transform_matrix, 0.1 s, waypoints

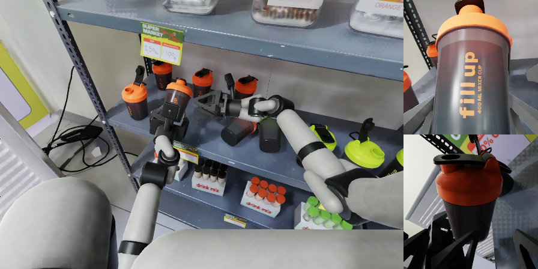R 593 65 127, 19 98 -3, 60 -14 -79, 89. L 578 151 108, 99 -13 3, -12 -96 -24, 70. Base. Camera 63 62 532, 70 -1 -72, 0 -100 1
right matrix: 0.776 0.602 0.190 0.593 -0.129 -0.143 0.981 0.065 0.618 -0.786 -0.034 0.127; gripper: 0.089
left matrix: -0.057 -0.116 0.992 0.578 -0.239 -0.963 -0.127 0.151 0.969 -0.244 0.027 0.108; gripper: 0.070
base: 0.000 0.000 0.000

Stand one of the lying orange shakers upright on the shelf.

right matrix: 0.775 0.602 0.190 0.593 -0.129 -0.144 0.981 0.066 0.618 -0.785 -0.033 0.128; gripper: 0.090
left matrix: -0.060 -0.113 0.992 0.578 -0.239 -0.963 -0.124 0.150 0.969 -0.245 0.031 0.108; gripper: 0.060
